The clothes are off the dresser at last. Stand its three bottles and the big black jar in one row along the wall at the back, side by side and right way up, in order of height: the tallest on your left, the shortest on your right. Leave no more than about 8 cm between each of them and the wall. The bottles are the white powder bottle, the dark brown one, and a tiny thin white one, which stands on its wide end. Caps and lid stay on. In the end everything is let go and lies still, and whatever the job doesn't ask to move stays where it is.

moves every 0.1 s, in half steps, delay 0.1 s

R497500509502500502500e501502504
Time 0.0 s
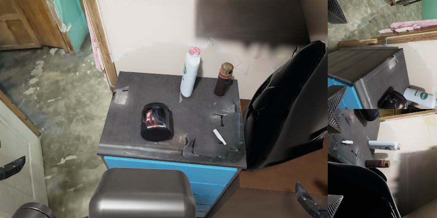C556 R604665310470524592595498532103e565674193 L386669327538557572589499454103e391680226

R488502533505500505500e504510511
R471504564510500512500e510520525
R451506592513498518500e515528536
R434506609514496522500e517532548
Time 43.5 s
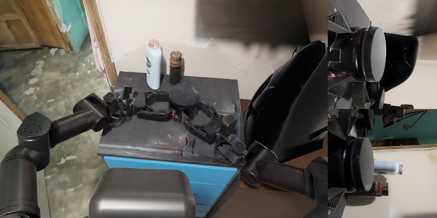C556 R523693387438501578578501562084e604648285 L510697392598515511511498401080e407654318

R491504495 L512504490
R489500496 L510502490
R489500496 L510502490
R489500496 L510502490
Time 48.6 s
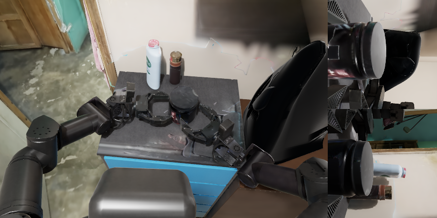C556 R522698387436500577577500564103e601651286 L512702390599515509509500400103e411657318

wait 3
L465492500e477494494
L389474495e421476479
L328454492e380458462
L345456495e395460460
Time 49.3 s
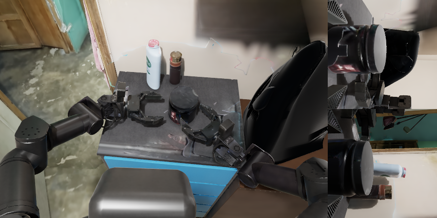C556 R522698387436500577577500564103e601651286 L499699388599515507507499400103e403655316

L424476497e449480479
L487490496
L506494497
L502496500
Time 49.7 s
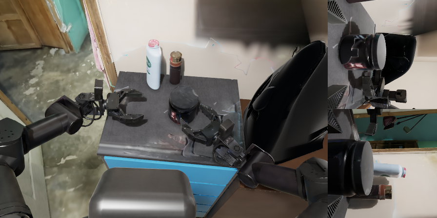C556 R522698387436500577577500564103e601651286 L484695388598515509509499400103e392651312

L502496502
L502496502
L502496500
hold
hold
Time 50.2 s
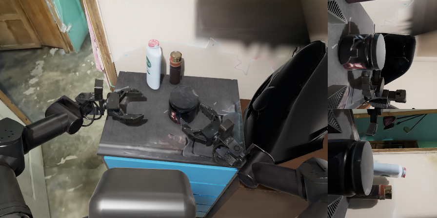C556 R522698387436500577577500564103e601651286 L484695388598515509509500400103e392651312

R500502502496504501500e502502498
R501510504491514504500e505504491
R496516503483524507500e505508485
R493524495475530508500e510510478
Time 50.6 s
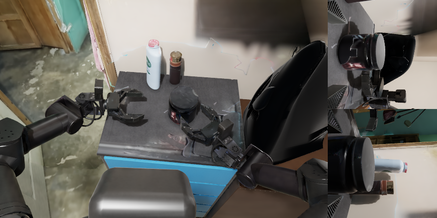C556 R523699388443503582582504557103e602652285 L484695388598515509509500400103e392651312

R493520485473534507500e512510474
R495516474474532503500e513510471
R496508466478526500500e514506473
R498500468484520499500e510504478
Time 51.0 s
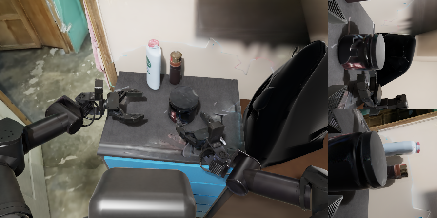C556 R523703385464517592593514534103e603654280 L484694388598515509509500400103e392651312

R498496476490512500500e506502487
R498498488496504501500e503502493
hold
hold
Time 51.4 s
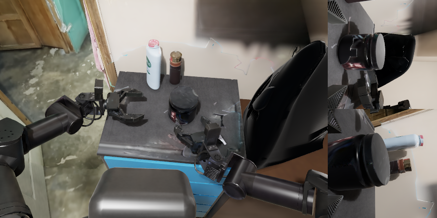C556 R523703381470523593595516526103e605654278 L484694388598515509509500400103e392651312

hold
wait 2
R495506505497504496500e495506505
R484522515492512491500e478524514
R469532522486522488500e456546524
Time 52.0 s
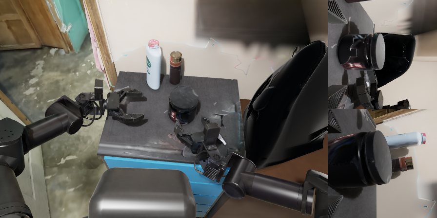C556 R523705382474525593596513523103e603656279 L484694388598515509509500400103e392651312

R467538520483528485500e441560525
R472530513483530485500e436564519
R485522505485528486500e441556512
R490512500491518494500e460538505
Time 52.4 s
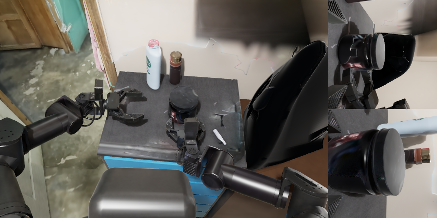C556 R519712386498538593600502502103e593666283 L484694388598515509509500400103e392651312

R494506499496508499500e482516501
R498502500
hold
hold
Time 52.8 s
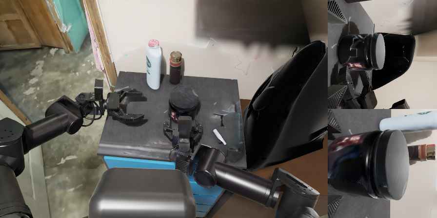C556 R519713386504541591600500496103e589670284 L484694388598515509509500400103e392651312

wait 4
R504500509e498498502
R512500532502502498500e492500510
R523498563504506497500e481500520
R536494587504510499500e471500530
R549494603504514499500e466498535
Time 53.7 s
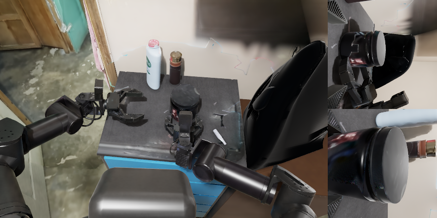C556 R521714394506540591600499493103e586670286 L484694388598515509509500400103e392651312

R556492610504516499500e458496538
R558492608502516500500e454496541
R560492599502516502500e456492538
R557494583501516504500e459492534
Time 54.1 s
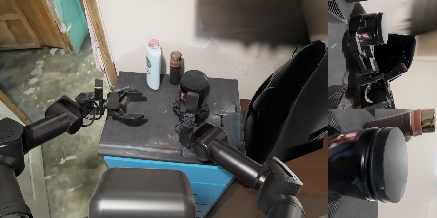C556 R532713415516539591599499483103e578669293 L484694388598515509509500400103e392651312

R548496567499514504500e464492529
R537498548498510502500e472492523
R523498528500506502500e482494513
R510498512e493498505
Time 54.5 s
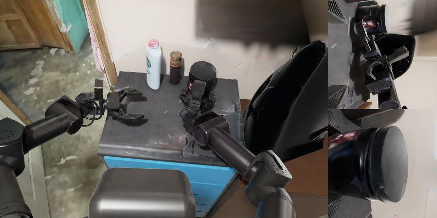C556 R541713427523540589597501475103e572668298 L484694388598515509509500400103e392651312

R501496504
R498496502
R498496502
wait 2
R502494500500494498500e512494498
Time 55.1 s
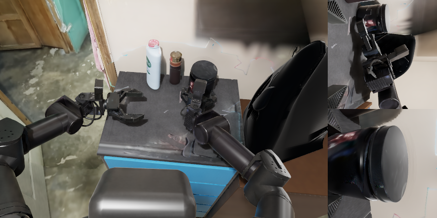C556 R542713428523540589597502474103e572667299 L484694388598515509509500400103e392651312

R505486491495482497500e545482490
R514482475491468495500e581466477
R518480452486460492500e604452465
R518486430484460491500e604446455
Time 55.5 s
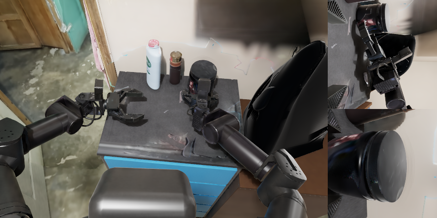C556 R542711424508544589600499491103e581663296 L484694388598515509509500400103e392651312

R511490425485464495500e586450456
R508498442489476496500e555466468
R508500474495492497500e524486486
R503502491
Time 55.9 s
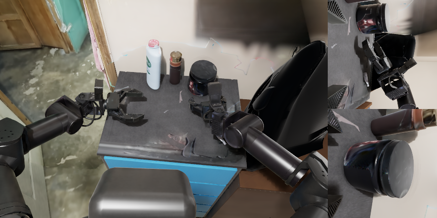C556 R543710412492552585599496512103e596655289 L484694388598515509509500400103e392651312

R502502498
hold
R504502497
R502502498
R502502498
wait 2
R505498493498496498500e509492494
R513490471493486497500e529474483
R526476443487476494500e552450462
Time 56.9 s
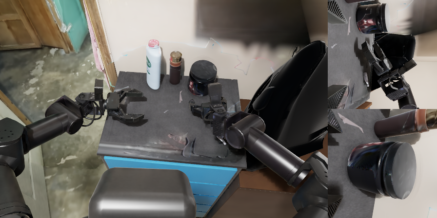C556 R543710410489554583599496516103e599653287 L484694388598515509509500400103e392651312

R539466410482470493500e567432443
R542462383478468492500e571422429
R545470362474470492500e563422418
R538474359475474494500e550430418
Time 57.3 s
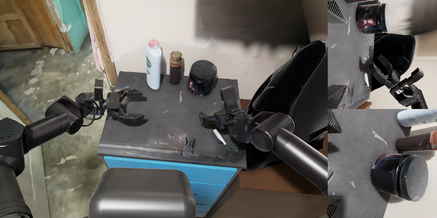C556 R551705384473569567591497541103e612639274 L484694388598515509509500400103e392651312

R531482377477480496500e534444429
R519486422486488499500e518466454
R507492470496496499500e507488481
R501496494
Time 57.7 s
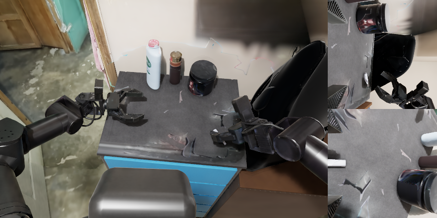C556 R555703367468577556587500549103e617631264 L484694388598515509509500400103e392651312

hold
hold
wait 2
R500524500e498508502
R500568498e497520505
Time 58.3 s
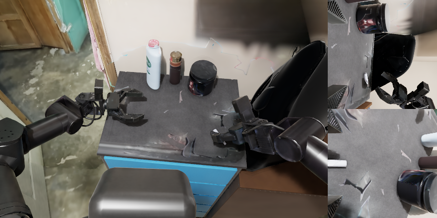C556 R555703367469577556587500549103e617631263 L484694388598515509509500400103e392651312

R496584491e495526505
R493554485e496516503
R495516495
R496500503
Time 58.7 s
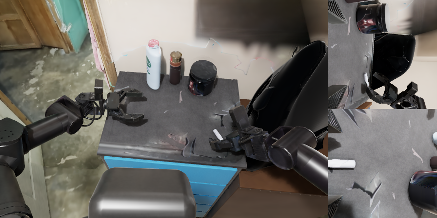C556 R555714366469577556587500549103e617634264 L484694388598515509509500400103e392651312

hold
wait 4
R500500500500502500460
R500500500500502500460
R500500500500500500460
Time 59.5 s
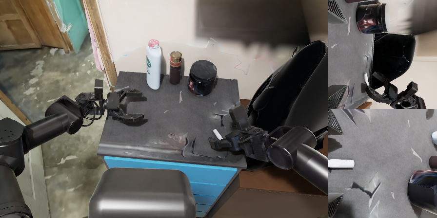C556 R555714366469577556587500549090e617634264 L484694388598515509509500400103e392651312

R498498500500500500460
R500498500500500500460
R500500500500500500460
R500500500500500500464
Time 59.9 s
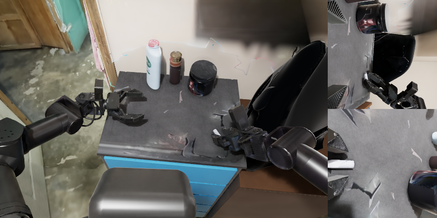C556 R555714366469577556587500549036e617634264 L484694388598515509509500400103e392651312

R500500500500500500477
R500500500500500500489
R502500500500500500494
R502500500500500500494
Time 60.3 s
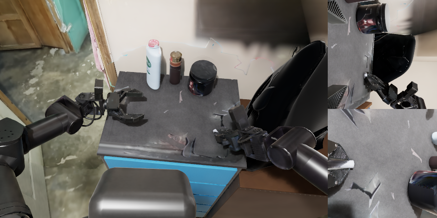C556 R555714366469577556587500549012e617634264 L484694388598515509509500400103e392651312

R500500500500500500495
hold
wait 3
R500498502502498498490e500498500
R501492506505492493490e500494502
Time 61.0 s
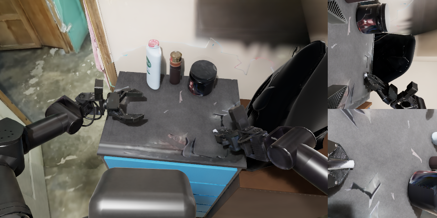C556 R555714366469577556587500549012e617634264 L484694388598515509509500400103e392651312

R498484511512484488490e500490502
R497476515517476483490e502486502
R497472515519470480490e502482502
R499468516520468476490e502480502
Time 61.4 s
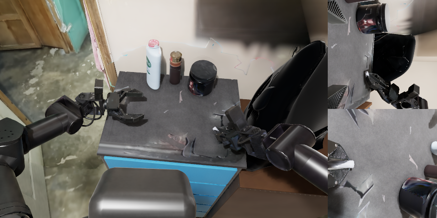C556 R555711368469575558579486560012e617632264 L484694388598515509509500400103e392651312

R500468514520466474490e502478500
R497468509518466474490e502480500
R501472506516470475490e502480498
R501476504513476479490e502484498
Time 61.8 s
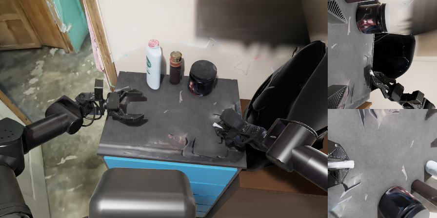C556 R555706370468573560557464574012e618628264 L484694388598515509509500400103e392651312

R503482504509482484490e502488498
R502488502506488489490e502492498
R500492500503496495490e500496500
R500496502
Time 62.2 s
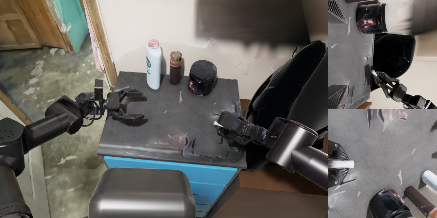C556 R555703371468573561545455577012e618626264 L484694388598515509509500400103e392651312

hold
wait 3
R497498509502496498490e497500507
R489498530507488493490e492498526
R473498556512476488490e483494552
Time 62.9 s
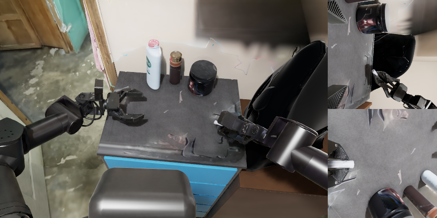C556 R555703372468572561542453577012e617626266 L484694388598515509509500400103e392651312

R464500573514466477490e474488574
R466504583518456466490e463480588
R468506585519448456490e452470594
R488512579516444442490e443458593
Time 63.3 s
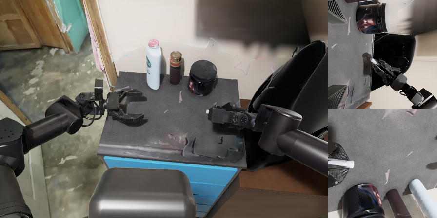C556 R548704389466572560503437577012e610622282 L484694388598515509509500400103e392651312

R509508576514444432490e435448589
R537500571511448425490e432442577
R562488564509456423490e432442563
R571474558506464432490e439446547
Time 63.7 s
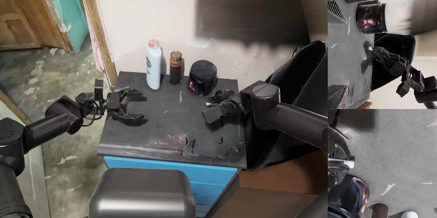C556 R552705401480581556449443564012e599614296 L484694388598515509509500400103e392651312

R567468547504476444490e451456533
R548474532504488465490e471472517
R516488511500494488490e487488506
R504498501
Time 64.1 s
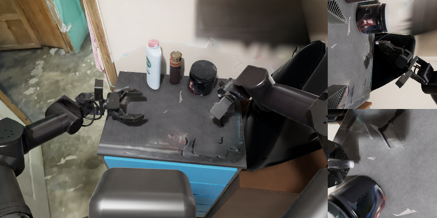C556 R563700409499582557424462553012e591606302 L484694388598515509509500400103e392651312

hold
hold
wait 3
R508508511503498493490e491504508
R530524541510490476490e470514526
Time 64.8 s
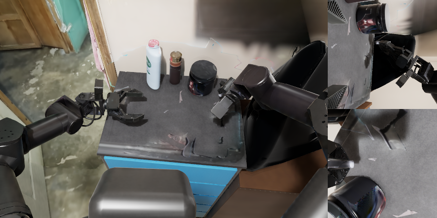C556 R564700410499582557423463552012e589606304 L484694388598515509509500400103e392651312

R547540573517480458490e445530544
R544546590521470446490e428544553
R524536591520464444490e422552550
R497524576518464452490e430548539
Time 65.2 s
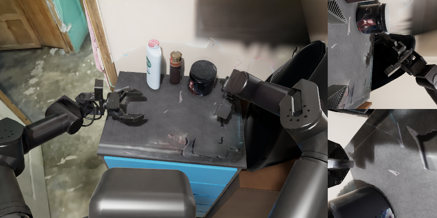C556 R572705426512572569407484533012e579611311 L484694388598515509509500400103e392651312

R488514547511476470490e453534523
R495512515504490489490e481516509
R500506502
R504506499
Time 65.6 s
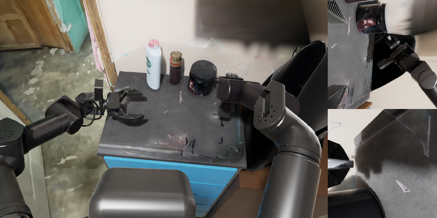C556 R570707435514564576402500519012e571617315 L484694388598515509509500400103e392651312

R500504500
hold
R498504498
hold
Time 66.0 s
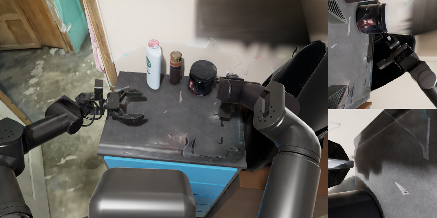C556 R571707435514564576402500519012e571617315 L484694388598515509509500400103e392651312

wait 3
R500510500e494506503
R500528500e489520504
R502534498e489524506
R504522497e494516503
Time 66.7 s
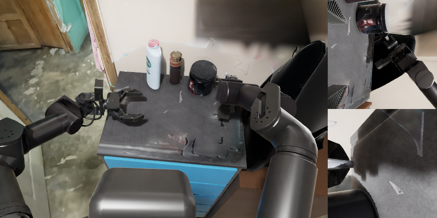C556 R570710435514564576402499518012e570619316 L484694388598515509509500400103e392651312

R502506500
R502506498
R502506498
R501506496
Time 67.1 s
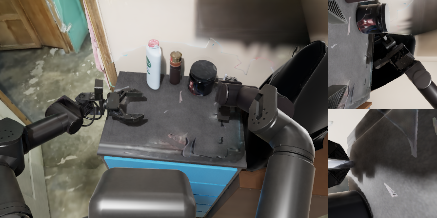C556 R570711435514563576402499519012e569620316 L484694388598515509509500400103e392651312

R499506496
R499504496
R501504496
R499504496
R500504498
R500504498
R502504498
R502504498
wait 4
R500502498498500498520
R500502498498500498520
R500500500500502500516
R500486510504502499507
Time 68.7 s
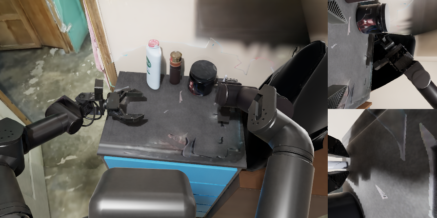C556 R571714433514565574402500519027e569621316 L484694388598515509509500400103e392651312

R500486510
R499488508
R499490506
R501492504
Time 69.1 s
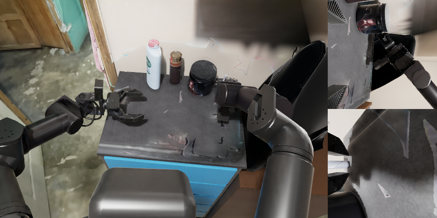C556 R571713434515565575402500519031e569621316 L484694388598515509509500400103e392651312

R500494502
hold
hold
hold
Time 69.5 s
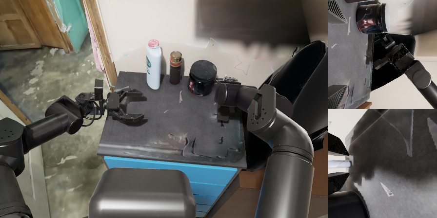C556 R570712434515564575402500519031e569620316 L484694388598515509509500400103e392651312

hold
R502500498e504496499
R504498489e511488496
R506494475500500498500e521476492
R505492460e528464487
R499488451499500496500e533456482
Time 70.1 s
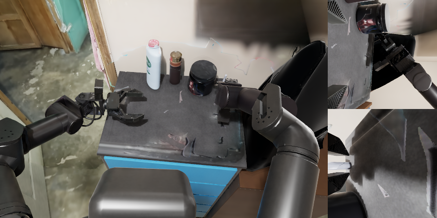C556 R571711431515564575402501519031e571617315 L484694388598515509509500400103e392651312

R496486442e537454479
R486482435e538452475
R483480430e538452471
R480478432499500504500e534456472
